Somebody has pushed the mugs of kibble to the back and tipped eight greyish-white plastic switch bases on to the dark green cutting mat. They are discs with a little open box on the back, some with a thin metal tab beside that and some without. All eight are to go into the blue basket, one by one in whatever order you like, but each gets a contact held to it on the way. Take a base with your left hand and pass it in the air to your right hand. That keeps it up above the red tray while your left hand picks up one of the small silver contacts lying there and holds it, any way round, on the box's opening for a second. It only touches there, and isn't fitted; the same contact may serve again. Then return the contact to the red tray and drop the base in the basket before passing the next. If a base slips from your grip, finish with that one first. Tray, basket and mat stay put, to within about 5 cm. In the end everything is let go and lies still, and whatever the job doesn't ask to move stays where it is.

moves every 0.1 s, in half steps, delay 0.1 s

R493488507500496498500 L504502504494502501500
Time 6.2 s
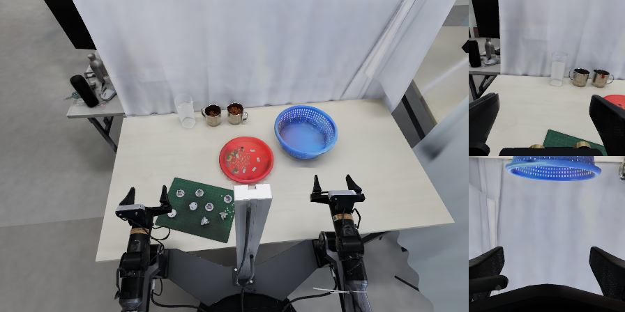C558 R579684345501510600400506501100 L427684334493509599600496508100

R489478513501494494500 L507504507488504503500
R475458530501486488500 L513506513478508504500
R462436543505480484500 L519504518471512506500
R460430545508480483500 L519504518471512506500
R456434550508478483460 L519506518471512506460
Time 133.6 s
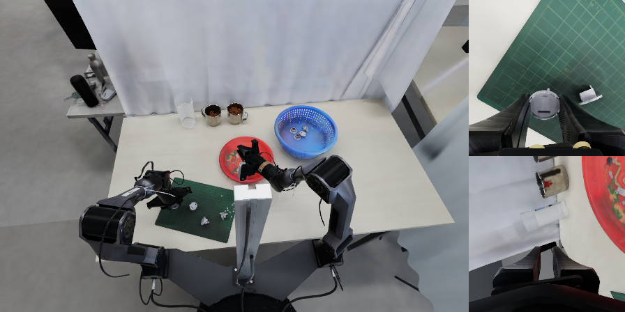C558 R501705387438523575495594466015 L441729338503600501591497541032

R492494471517496485500 L553476541499488488490
R492492471517496487500 L553476541497488488490
R489494469519496486500 L556474545497488488490
R485496461522496482500 L568470556497488486490
R490494471515496485500 L553474541499490488490
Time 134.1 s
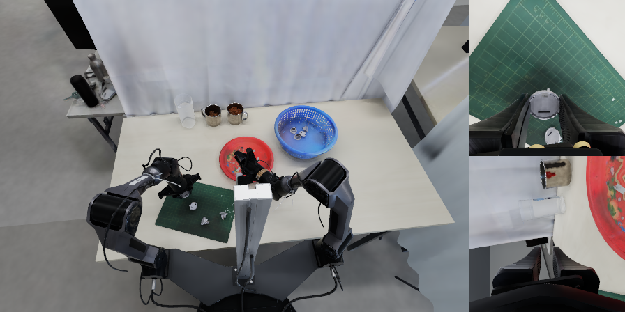C558 R498706379438522575508597479015 L452725349510599501587490548032

R490498473515496485500 L555474541497490488490
R488500471517496483500 L558472545497488488490
R485498465522496482500 L568468554497488486490
R488500473515496485500 L553474539497490488490
R486506481513498485500 L555474539497490488490
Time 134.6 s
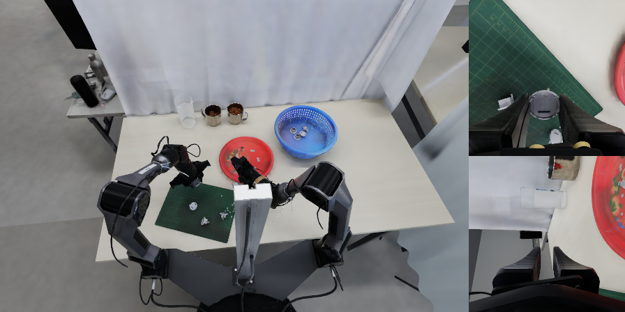C558 R495706373437520575520597491015 L462721359517598502583484554032

R481508484515496483500 L559472543497490488490
R473510482518496481500 L570466552497488486490
R479504488513496487500 L555470539497490488490
R480498498511498493500 L553472535497490488490
R486496505506500499500 L551472534497492488490
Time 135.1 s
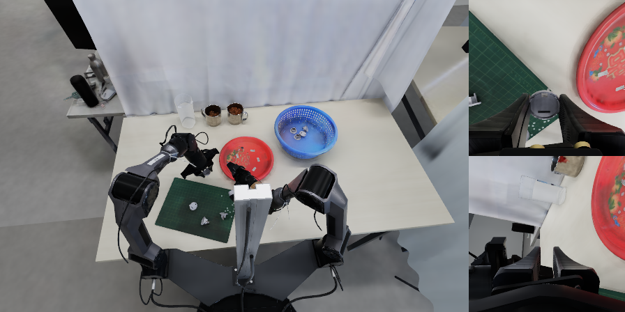C558 R492708370437521575532595500015 L471718368524597502578480560032

R485496507 L553472537497492488490
R485494507504500500500 L547472532499494488490
R487494507 L542476524499494490490
R490496505 L531480513499496494490
R494496503 L527482510499496494490
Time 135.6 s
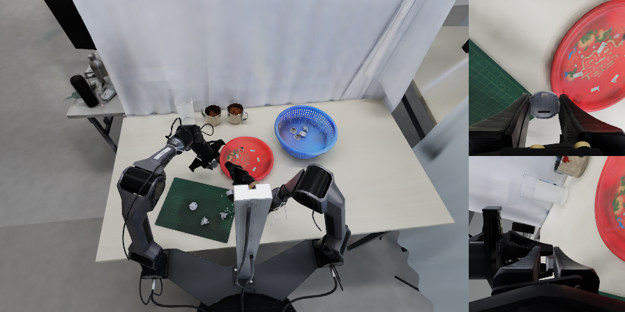C558 R490708371438520576533594502015 L478715375529596504574476563032

R494496501 L525482508499498494490
R496496502 L525482510499498494490
R496496502 L525480510499498494490
R496496502 L525480508499498494490
R498498502 L525480508499498494490
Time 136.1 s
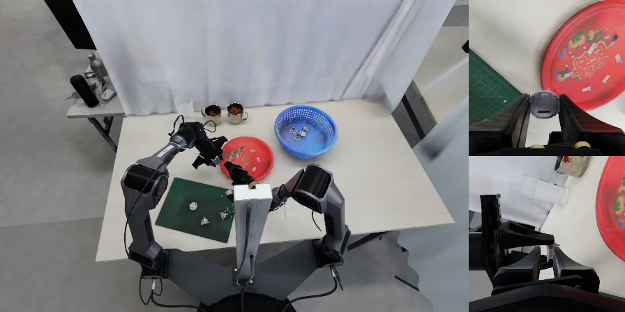C558 R490708371438519576532595502015 L481714377530595504572475565032

L522482506499498494490
L518484502
L514486499
L512486497
L512486497
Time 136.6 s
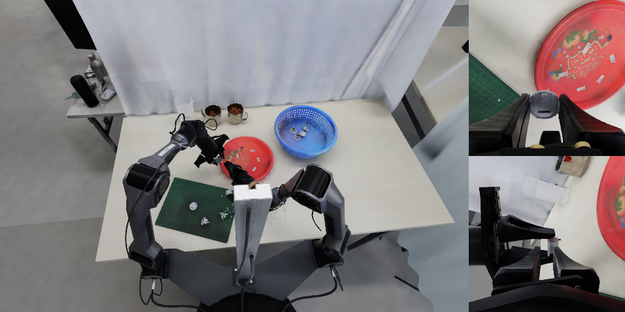C558 R489708371438519576532595503015 L482713378532595504571474566032

L510488497
L506492499
L504494500
L502496500
hold
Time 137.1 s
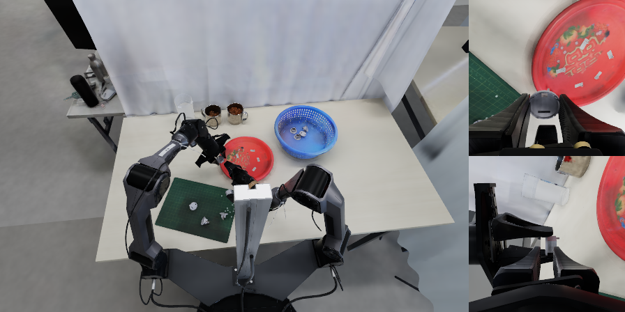C558 R489708371438519576532595503015 L484712378533594503571473566032

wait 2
R489500507
R483502515
R481504516
R485508513
R489508511499500494500
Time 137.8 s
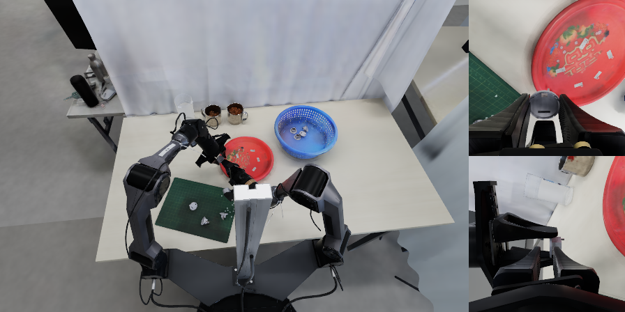C558 R486708373437518576530595503015 L484712378533594503571473566032

R491508513499500494500
R491508513499500494500
R493510511
R495510510
R495508508
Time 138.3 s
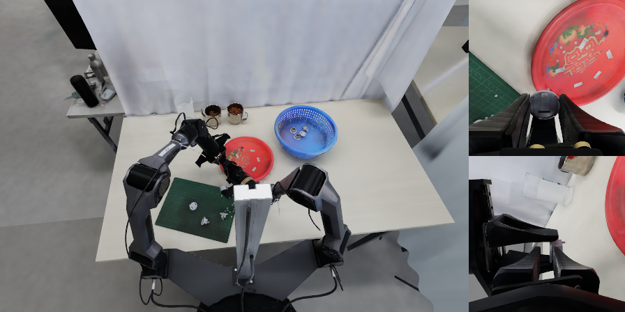C558 R484708375438519576531595502015 L484712378533594503571473566032

R497506506
R500506504
R500506502
R500506502
R500506504
R500506504
R500506502500498496484
R500506502500498498484
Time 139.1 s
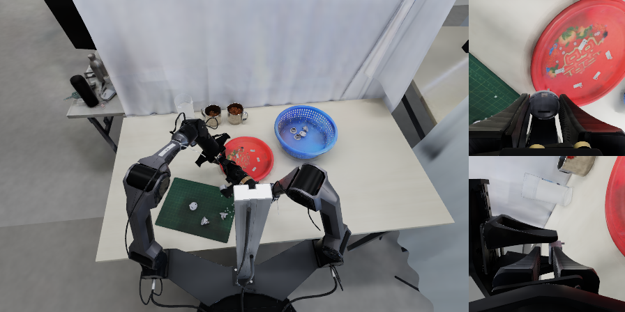C558 R484710376438520576533594501004 L484712378533594504570473566032

hold
hold
hold
hold
hold
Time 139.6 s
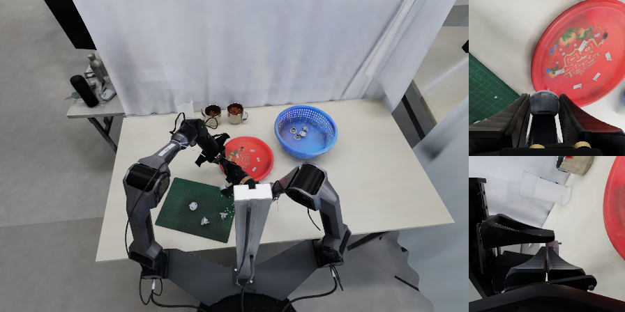C558 R484709376437520575533594503001 L483712379532595504570473566032

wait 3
L502500498498502500514
L502500498498502500513
L502500498498502500511
L495500508
R516494475498498496499 L491500513
R534488455499496494499 L491500513
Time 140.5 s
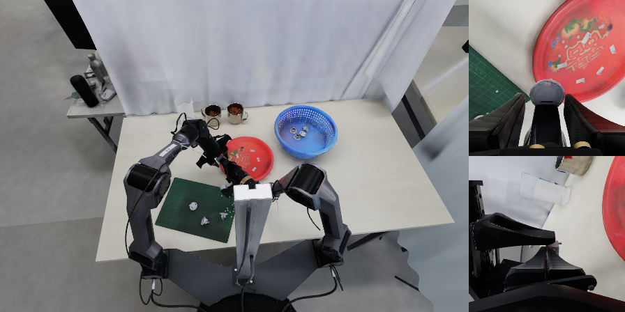C558 R485710376438520576533595502001 L485712376533594501571474565044

R553482446491498493499 L491500513
R559478445484500497499 L493500509
R555474473474508504499 L494502505
R551478494465514511499 L496504504
R543482516459520515499 L496504502
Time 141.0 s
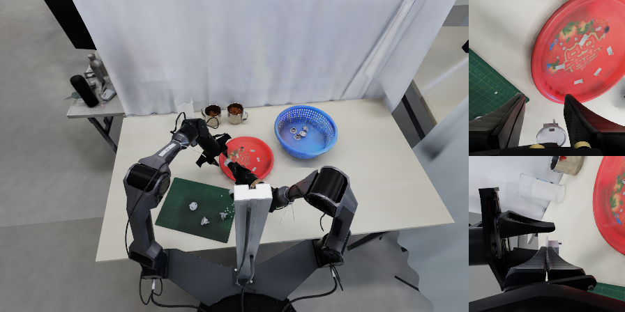C558 R494703369438527574531595491001 L485712377533594502571474565044

R540486525456524516499
R536486529456524518499
R532484531458524521499
R530484531460522521499
R530484531460522521499
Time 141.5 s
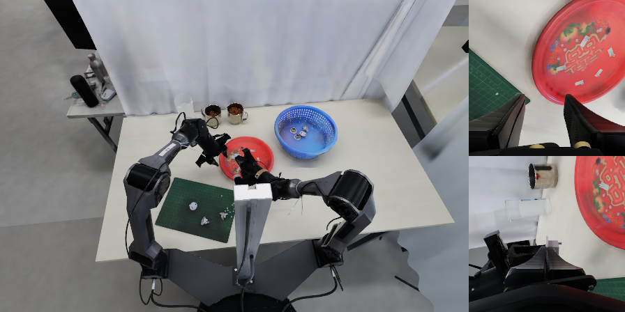C558 R501700375446541574516591461001 L484712377533594502571474565044

R528486528458522521499 L494480499
R528488526458522521499 L486458497
R526490526458522523499 L486448497506504503500
R526490524458520523499 L490444495510510503500
R524490524458520525499 L504462498514522505500
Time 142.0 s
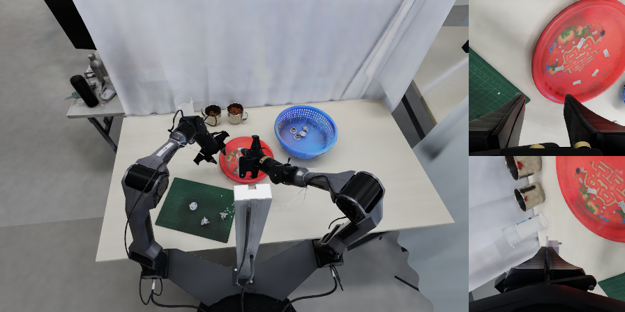C558 R507698383451553570495578437001 L482707378532595504572473564044

R524490522458520523499 L516480501515534509500
R522492522458518525499 L524494500515542511500
R522494522458518525499 L530504499515548513500
R520496520458516525499 L530514497513548513481
R520502520458516523499 L528518498511548515481
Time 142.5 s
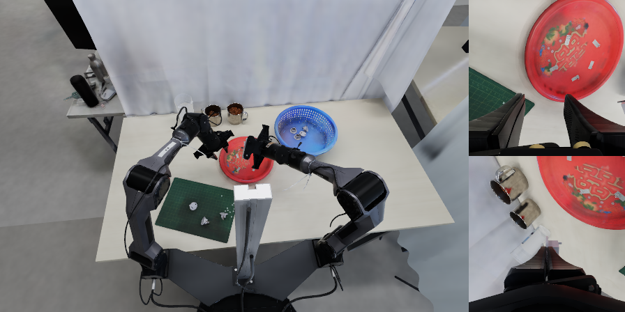C558 R512696389452563561473556422001 L485705380527596508587472539035

R518506520458514523499 L528520498511548515490
R516508519456514524499 L528522498511548515500
R517508517456512524499 L528526498511548515500
R517508517456512526499 L530530501511548515500
R515506517456510526499 L530534503511548515500
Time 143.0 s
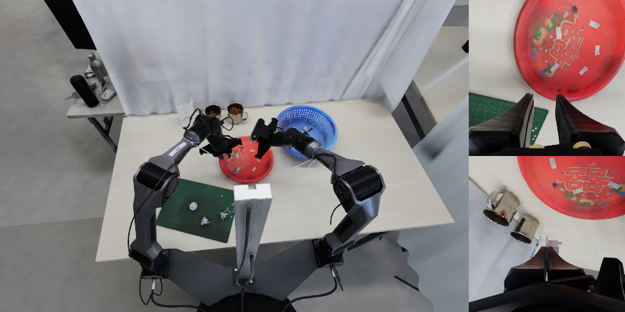C558 R518697396449570549456528415001 L490711380520598507598479507026

R515508517456510526499 L532536505513548513500
R513508517456508526499 L534540507517548511500
R513508515455508528499 L533542509517548509500
R513508515455506528499 L533548509517548511500
R511506515457504529499 L530552505515546511500
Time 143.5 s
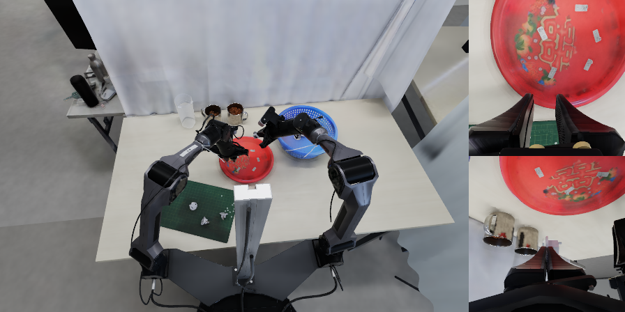C558 R523699402441573535445495416001 L495719382515598511596488473026

R503502506470500522499 L522540500511532509500
R500502500474498520499 L518536498509526507500
R498500500478498518499 L516532499507522507500
R498498502478498518499 L516532499505522506500
R500498502481498516499 L516530497506520504500
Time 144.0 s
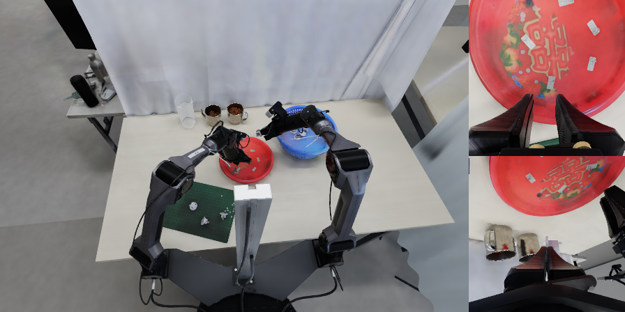C558 R525701406433571524444474421001 L498727384513598515589495455026

R498496498485496513499 L514522495504516504500
R496496496487496511499 L514518495504514502500
R494496496489496511499 L512518495504514504500
R494494497489496513499 L512520495504514502500
R494494497489496513499 L510520495504512504500
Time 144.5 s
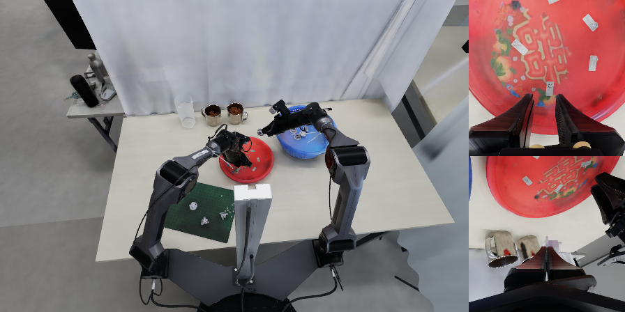C558 R527702407430569519445465424001 L500731384512598517584499446026

R494494496493496509499 L508514495502508502500
R493492491495496508499 L507510493
R491492491497496506499 L507504493
R489490491497496506499 L507504493
R491492491497496506499 L505504492
